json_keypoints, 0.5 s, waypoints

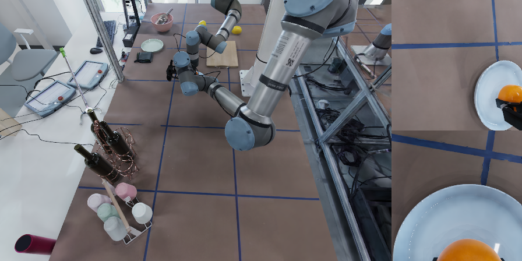R 462 -1 39, 0 0 -100, 17 -99 0, 66. L 482 186 146, -4 -42 -90, -9 -90 43, 87. Camera 383 1102 1001, 4 -56 -83, -100 -5 -1
{"right": {"points": [462.0, 0.0, 158.8, 454.5, 41.9, 38.6, 468.7, -43.1, 38.9]}, "left": {"points": [486.1, 236.7, 254.4, 477.0, 137.4, 168.8, 486.1, 234.1, 123.0]}}

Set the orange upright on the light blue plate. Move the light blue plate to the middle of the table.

{"right": {"points": [465.8, -2.4, 150.8, 461.9, 20.3, 30.8, 469.5, -25.1, 30.8]}, "left": {"points": [485.3, 236.7, 254.4, 476.1, 137.2, 168.8, 485.4, 234.0, 122.9]}}
